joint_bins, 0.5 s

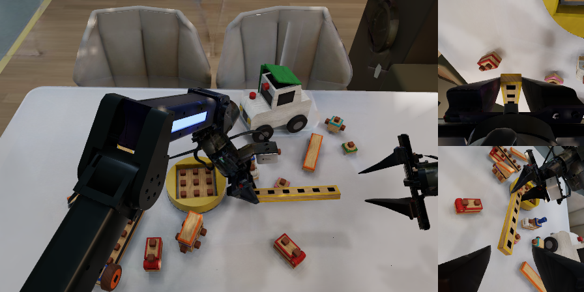R joints -35 123 63 -47 -55 19, 312 -293 177, 30 78 -55, 79 12 60, 51. L joints -32 164 131 -60 39 63, 371 -91 87, -38 -52 -76, 92 -13 -37, 31. Camera 5 27 702, 64 -7 -76, -11 -99 0

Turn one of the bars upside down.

128 128 128 128 128 128 157 119 124 105 166 104 175 0
